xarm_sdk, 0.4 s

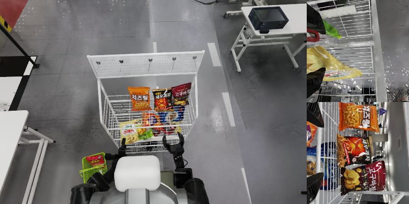R 447 -202 61, 99 15 -8, 14 -99 -6, 94. L 461 176 -229, 82 -6 -57, 57 -4 82, 74. Camera 38 -48 1269, 48 -2 -88, -4 -100 1
right.set_servo_cartesian([447.4, -202.3, 61.4, -145.6, -84.3, -26.2])
right.set_gripper_position(850)
left.set_servo_cartesian([461.3, 175.8, -229.5, 124.8, 0.0, 85.5])
left.set_gripper_position(668)

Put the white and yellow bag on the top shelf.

left.set_servo_cartesian([444.5, 175.2, -192.0, 118.4, 0.0, 85.2])
left.set_gripper_position(232)
